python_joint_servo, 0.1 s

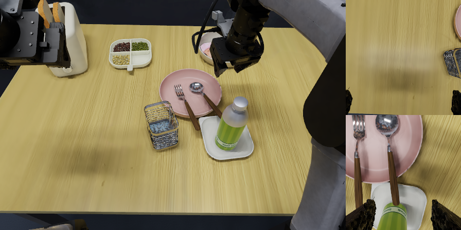R joints 13 116 110 -75 -1 -4, 412 -107 166, 16 6 -99, 29 -96 -1, 54. L joints 13 77 98 -85 6 10, 272 261 311, 44 0 -90, 4 -100 1, 94. Camera -23 28 572, 58 1 -81, 1 -100 0
right.servo_j([0.232, 2.019, 1.923, -1.303, -0.023, -0.062])
right.gripper.move(0.054)
left.servo_j([0.234, 1.347, 1.707, -1.477, 0.103, 0.168])
left.gripper.move(0.094)

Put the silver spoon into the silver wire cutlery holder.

right.servo_j([0.268, 2.189, 2.070, -1.328, 0.001, -0.071])
right.gripper.move(0.047)
